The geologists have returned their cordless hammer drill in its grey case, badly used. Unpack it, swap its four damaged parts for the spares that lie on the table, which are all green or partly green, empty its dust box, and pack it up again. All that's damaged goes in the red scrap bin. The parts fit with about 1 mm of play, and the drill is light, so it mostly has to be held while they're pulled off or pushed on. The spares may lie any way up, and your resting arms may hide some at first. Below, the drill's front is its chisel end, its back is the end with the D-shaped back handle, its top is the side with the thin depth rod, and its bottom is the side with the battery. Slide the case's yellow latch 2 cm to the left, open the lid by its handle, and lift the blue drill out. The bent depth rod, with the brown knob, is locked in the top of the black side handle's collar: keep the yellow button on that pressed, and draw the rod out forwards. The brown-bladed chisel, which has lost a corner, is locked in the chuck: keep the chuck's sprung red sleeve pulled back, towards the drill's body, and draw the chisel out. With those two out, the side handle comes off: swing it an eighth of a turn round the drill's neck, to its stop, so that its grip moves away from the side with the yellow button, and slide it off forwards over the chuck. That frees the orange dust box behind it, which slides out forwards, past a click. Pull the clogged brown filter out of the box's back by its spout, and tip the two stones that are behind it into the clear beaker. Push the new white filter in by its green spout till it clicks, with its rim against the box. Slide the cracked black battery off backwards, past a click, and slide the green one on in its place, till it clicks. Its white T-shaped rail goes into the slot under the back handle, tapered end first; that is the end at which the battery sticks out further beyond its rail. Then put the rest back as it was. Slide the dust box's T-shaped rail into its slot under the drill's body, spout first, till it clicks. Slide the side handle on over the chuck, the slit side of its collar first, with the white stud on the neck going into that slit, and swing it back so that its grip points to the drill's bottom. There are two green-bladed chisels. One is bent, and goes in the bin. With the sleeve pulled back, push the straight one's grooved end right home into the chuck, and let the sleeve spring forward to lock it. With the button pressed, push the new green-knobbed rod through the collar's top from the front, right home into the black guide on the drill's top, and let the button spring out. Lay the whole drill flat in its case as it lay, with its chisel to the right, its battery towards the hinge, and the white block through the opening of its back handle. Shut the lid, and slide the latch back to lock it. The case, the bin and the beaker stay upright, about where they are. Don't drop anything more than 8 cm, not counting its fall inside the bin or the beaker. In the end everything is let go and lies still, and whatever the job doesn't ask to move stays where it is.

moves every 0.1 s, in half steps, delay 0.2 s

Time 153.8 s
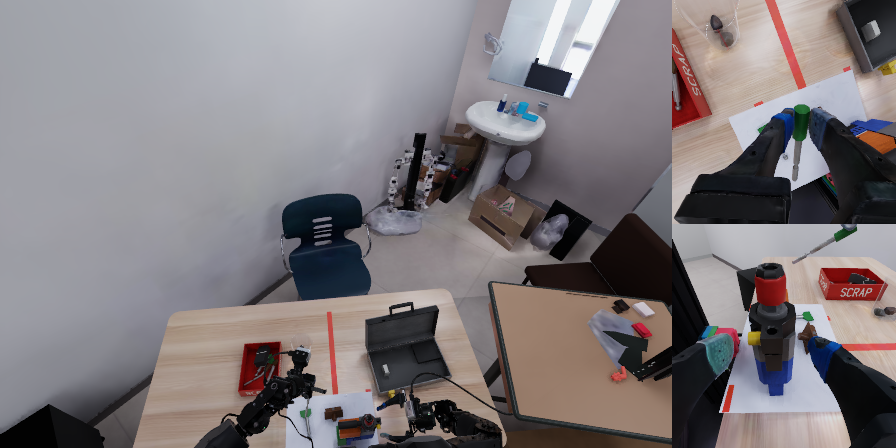C545 R529777322401514495495500600061e586725295 L482764347539578549590477464012e424729285

R500500500500500500464 L606414469552534471490
R500498500500500500483 L610414464551536469490e529536489
R500500500500500500489 L609432446549536468490e535540478
R500500500500500500489 L610450432549534468490
